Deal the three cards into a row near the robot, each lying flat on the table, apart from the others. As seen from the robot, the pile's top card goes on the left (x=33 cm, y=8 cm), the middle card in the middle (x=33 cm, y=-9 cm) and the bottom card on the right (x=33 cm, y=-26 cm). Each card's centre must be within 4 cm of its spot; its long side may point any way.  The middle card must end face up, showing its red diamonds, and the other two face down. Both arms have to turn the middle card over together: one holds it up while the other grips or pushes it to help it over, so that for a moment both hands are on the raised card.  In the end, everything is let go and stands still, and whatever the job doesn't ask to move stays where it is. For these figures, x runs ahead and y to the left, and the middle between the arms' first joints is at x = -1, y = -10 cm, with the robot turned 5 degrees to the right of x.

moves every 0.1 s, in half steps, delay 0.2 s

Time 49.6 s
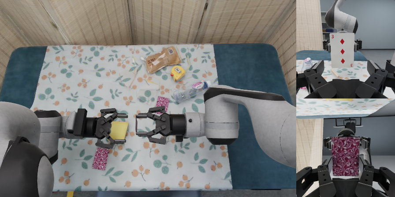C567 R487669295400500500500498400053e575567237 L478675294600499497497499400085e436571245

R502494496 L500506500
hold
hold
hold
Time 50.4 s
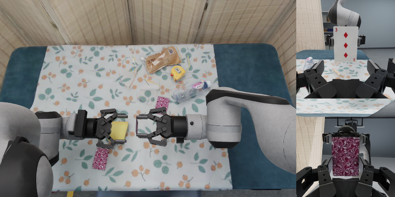C567 R487667293400500502498500400053e574565234 L478676294600500499499500400085e436571245

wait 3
L508496500500500500491
L516496499500500500491
L526496499500500500494
L534496497
L538496496
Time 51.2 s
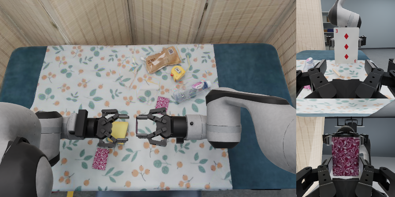C567 R487667293400500502498500400053e574565234 L479676294600499499499501400076e436571245

L540496494
L536496496
L532496495
L524496497
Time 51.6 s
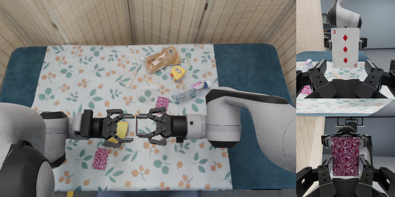C567 R487667294400499502498500400053e574565235 L484675294600499499499501400076e437570244

L518498497
L512498497
L508500498
L506500498496500502488
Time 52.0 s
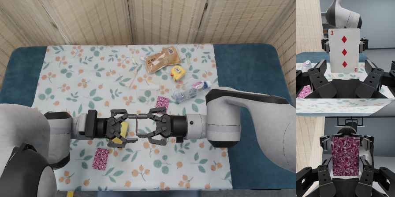C567 R487667294400499502498500400053e574565235 L488675294600499499499501400076e438569243

L506500498496500502488
L506500498496500502467
L506500498496500502476
L504498500496500502477
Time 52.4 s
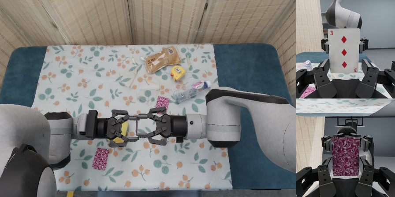C567 R487667294400499502498500400053e574565235 L488675294600499499499501400063e438569243

L504498494498502502486
L504498494498504502488
L504500494498502500488
L504500494498502500488
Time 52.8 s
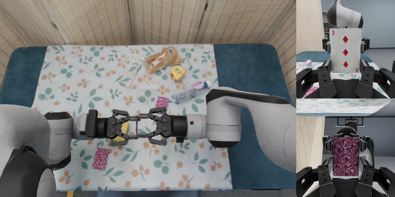C567 R487667294400499502498500400053e574565235 L488675294600500500500501400052e439569242

L504500494
L504500494
L504500494
L504500494
L504498494
L504498494
L504498496
L504498496
R498500500500498498524 L504498496
R500500500500498498524 L504498496
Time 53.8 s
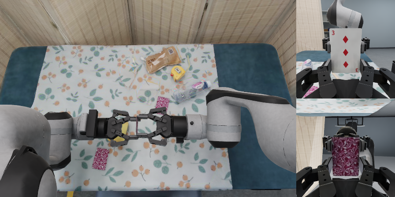C567 R487667294400499502498500400053e574565235 L488675294600500500500500400052e439568242

R502500500500498498523 L504498496
R506502500500500498515 L496498504
R516502499500500498505 L473498511
R528504499 L457500514
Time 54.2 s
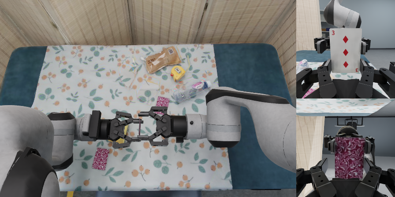C567 R487667294400499501499500400076e574565235 L491675292600500497497498400052e440568242

R536508504504496492500 L454506508504496508490
R540512508509492486500 L456510502503498516490
R541518518517482477500 L464518496503498534490
R539526524523476467500 L472522493502496548490
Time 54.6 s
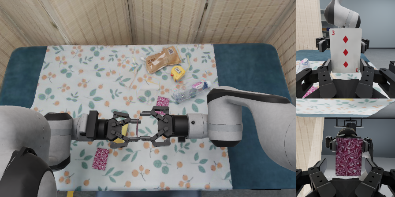C567 R489668294400501500500502400076e574565235 L488675292600502498498498400052e439568241

R536536536528472459500 L481522485502496556490
R532542541530472455500 L487520479501496560490
R526544543528472455500 L491524472501496560490
R522546541528472455500 L491528468501494560490
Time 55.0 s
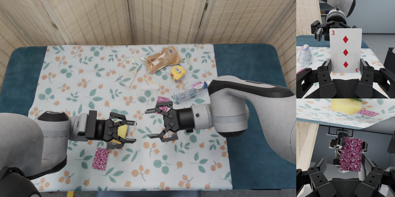C567 R495672297402516488514514402076e574565235 L484680291597525498499497400052e439562233

R520546541528472455500 L492530466501494560490
R522546541526472453500 L494532466501496560490
R522546543526472455500 L493530468501496560490
R522546545526472455500 L493530472501496560490
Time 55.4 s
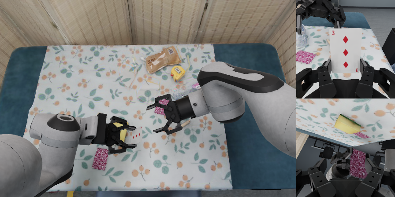C567 R498679303413543476537527411076e571566236 L484686286582557499501497400052e439555217

R522546545528474455500 L493532472501496560490
R522548547528474455500 L493536472501496560490
R522548547528474457500 L493538474501496560490
R524548547528476457500 L493540474501496560490
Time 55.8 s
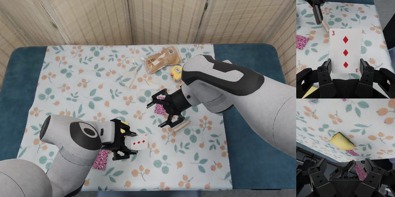C567 R501685307427563472556530423076e567566237 L484691282563577500503497400052e440552209

R526550551528476457500 L493540478501496560490
R528554553528476457500 L493540482501496560490
R528556553528476457500 L493540486499496560490
R526558555530476457500 L493544488499494560490
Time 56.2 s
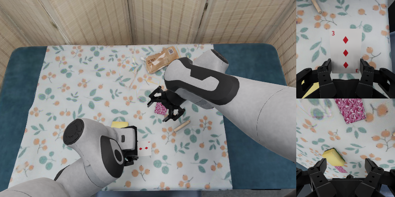C567 R504691313448581473574528439076e562567239 L484696277535594500505498400052e443552206

R524556553530478457500 L492554490500494550490
R522554549530478457500 L492566492500494540490
R520550545532478459500 L494574496501496524490
R520548541532476459500 L496578502499496512490
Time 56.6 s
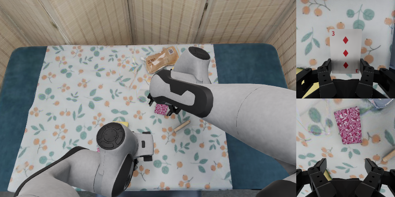C567 R508699320471594481588518456076e557569242 L484700274508600500506499400052e445552207

R516540535530480463500 L498568508500498506490
R517534529527484467500 L500556510
R515540523519492479500 L501542512
R515548519511500488500 L503530514
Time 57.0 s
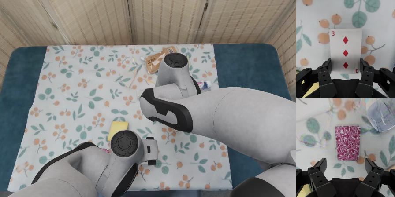C567 R510706325493600493596505474076e551572243 L483708271500600500507500400052e449554213

R517546515506506494500 L503522516
R517542515504508496500 L505518516
R511528515504508498500 L503516516
R505518514504508498500 L503516516
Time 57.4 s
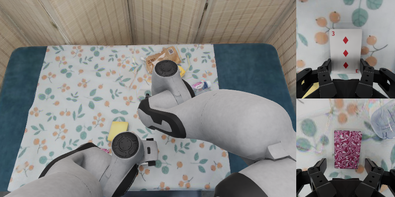C567 R511713326500600498598500479076e547574245 L482711271500600500507500400052e451555216

R503508514506508498500 L503516514
R503502514506508498500 L501516512
R503500514504508498500 L500514510
R505500512504508500500 L500508506
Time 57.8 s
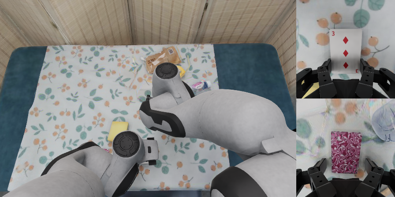C567 R511716326500600498598499479076e547576247 L483711272500600500507500400052e452556217

R505500512504508500500 L498502504
R506502510504506500500 L498498502
R504502506 L496496502
L496496500
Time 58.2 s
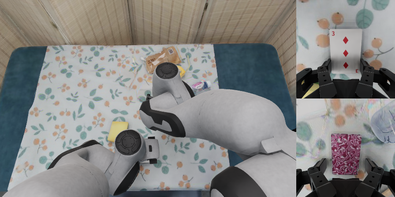C567 R512715327500600499597500477076e547576247 L483713273499600500507500400052e453557219

L496496500
L498496500
L498496498
L500496498
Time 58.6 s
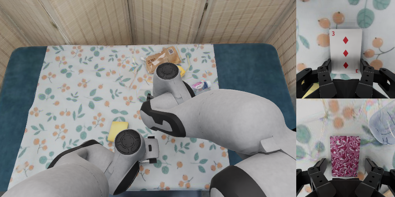C567 R512716328500600500597500476076e547576247 L483713273499600500508500400052e453557219

L500496498
L500496498
R500502500500502500494 L500498498
R498504500500502500494 L500500498
R496504500500502500490 L498502498
R496504500500502500494 L498504498
R498502500500500500490 L498504496498500500533
R502506498498500500495 L498502496498500500533
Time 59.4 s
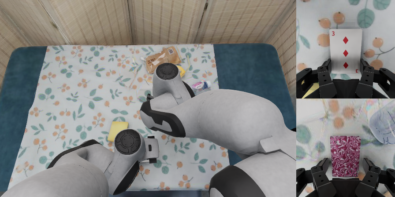C567 R512716328500600500597500475067e547576247 L483713274499600500508500400052e453557219

R502504498498500500477 L498502496498500500531
R504506498498500500481 L500500496498500500522
R504508496498500500484 L500492496498500500514
R502510496498500500488 L500482496498500500506
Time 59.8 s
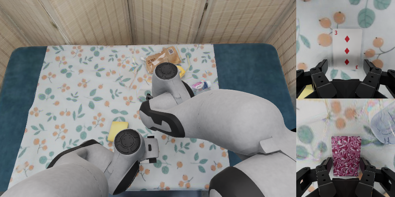C567 R511715328500600501597500475055e547576247 L483713274500600500508500400075e453557219

R502508496498500500488 L498458496
R502508496498500500488 L494434494
R502508496 L470402491
R502508496 L446376488
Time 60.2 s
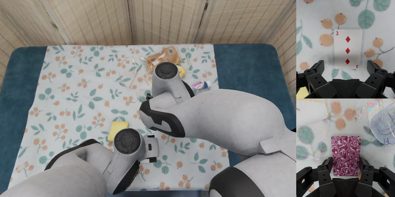C567 R511715328500600501597500475053e547576247 L483710274500600500508500400085e450555215

R502508496 L413366482
R502508496 L391366477
R502508496 L393388471
R502508496 L405412468
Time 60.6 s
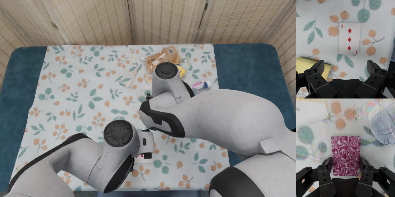C567 R511715328500600501597500475053e547576247 L475693276499600500509500400085e440551200

R502508496 L431440469
R502508496 L453460472
R502508496 L475480477
R502508496 L487492481
